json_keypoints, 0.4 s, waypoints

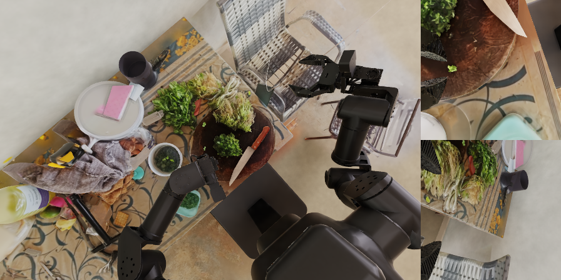R 380 -429 276, 75 34 -56, 40 -92 -2, 95. L 321 34 89, 0 0 -100, 31 95 0, 26. Camera 351 -11 1027, 5 -4 -100, -66 -75 0
{"right": {"points": [289.6, -469.1, 343.8, 357.4, -376.1, 277.3, 402.7, -481.3, 275.0]}, "left": {"points": [321.0, 34.6, 209.5, 328.2, 56.3, 89.4, 314.0, 12.6, 89.5]}}

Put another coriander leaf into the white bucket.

{"left": {"points": [320.3, 34.6, 183.8, 327.5, 56.3, 63.7, 313.1, 12.4, 63.8]}}
